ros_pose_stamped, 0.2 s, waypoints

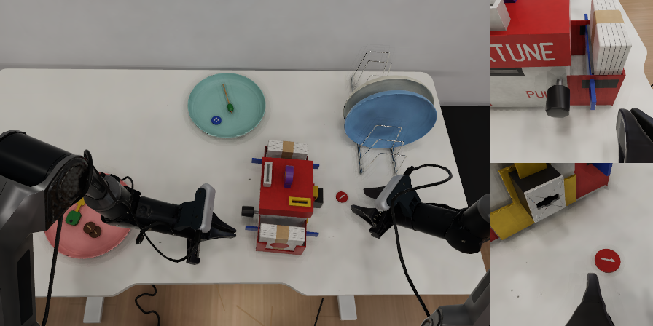R 307 -283 42, 49 61 -63, 77 -64 -2, 47. L 221 15 86, -7 -85 -53, -100 8 0, 3. Camera -2 1 854, 44 -2 -90, -1 -100 2
right_pose: {position: {x: 0.3067, y: -0.2826, z: 0.0418}, orientation: {x: -0.818, y: -0.382, z: -0.386, w: 0.191}}
right_gripper: {position: 0.0474}
left_pose: {position: {x: 0.2211, y: 0.0145, z: 0.0858}, orientation: {x: 0.591, y: -0.643, z: 0.331, w: 0.357}}
left_gripper: {position: 0.0028}

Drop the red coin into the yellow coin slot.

right_pose: {position: {x: 0.3204, y: -0.2636, z: 0.0191}, orientation: {x: -0.813, y: -0.391, z: -0.387, w: 0.189}}
right_gripper: {position: 0.0464}
left_pose: {position: {x: 0.2213, y: 0.0146, z: 0.0857}, orientation: {x: 0.591, y: -0.643, z: 0.331, w: 0.357}}
left_gripper: {position: 0.0029}
